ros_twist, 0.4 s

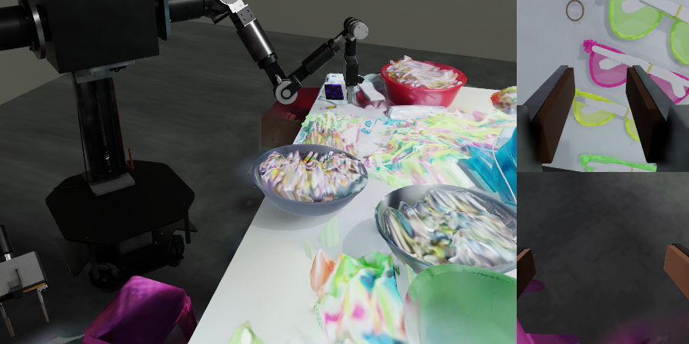R 701 -462 -58, 74 1 -67, 0 -100 -2, 74. L 333 869 89, 5 4 -100, 81 -58 2, 28. Base. Camera 1751 -479 917, -72 46 -52, 54 84 0

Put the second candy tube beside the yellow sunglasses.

right_twist: {linear: {x: 0.000, y: 0.000, z: 0.000}, angular: {x: 0.00, y: 0.00, z: 0.00}}
right_gripper: {position: 0.074}
left_twist: {linear: {x: 0.356, y: -0.142, z: 0.064}, angular: {x: 0.08, y: -0.12, z: -1.16}}
left_gripper: {position: 0.027}
cmd_vel: {linear: {x: 0.000, y: 0.000}, angular: {z: 0.000}}
